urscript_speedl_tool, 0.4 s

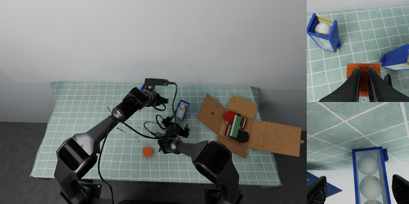R 139 850 362, 41 58 71, -84 -6 54, 78. L 12 694 415, 26 81 52, 96 -17 -22, 9. Camera 911, 0 87 50, 100 0 0

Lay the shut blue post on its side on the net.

speedl(in_tool([-0.003, 0.019, 0.010, -0.06, -0.10, -0.18]), a=5) # right
rq_move(55) # right
speedl(in_tool([0.000, 0.000, 0.000, 0.00, 0.00, 0.00]), a=5) # left
rq_move(255) # left
